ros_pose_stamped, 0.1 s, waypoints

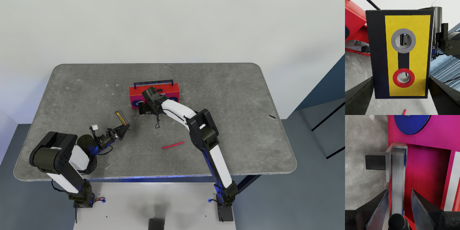R 481 16 70, 62 8 -78, 78 10 62, 27. L 291 147 151, 69 -72 -1, -46 -44 77, 64. Camera -199 -42 981, 56 -3 -83, -1 -100 3
right_pose: {position: {x: 0.4812, y: 0.0156, z: 0.0700}, orientation: {x: 0.624, y: 0.709, z: 0.248, w: 0.216}}
right_gripper: {position: 0.0267}
left_pose: {position: {x: 0.2908, y: 0.1466, z: 0.1514}, orientation: {x: 0.709, y: 0.024, z: 0.468, w: 0.527}}
left_gripper: {position: 0.0639}

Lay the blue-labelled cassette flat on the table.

right_pose: {position: {x: 0.4812, y: 0.0156, z: 0.0700}, orientation: {x: 0.624, y: 0.712, z: 0.243, w: 0.212}}
right_gripper: {position: 0.0000}
left_pose: {position: {x: 0.2919, y: 0.1478, z: 0.1511}, orientation: {x: 0.707, y: 0.019, z: 0.470, w: 0.528}}
left_gripper: {position: 0.0231}
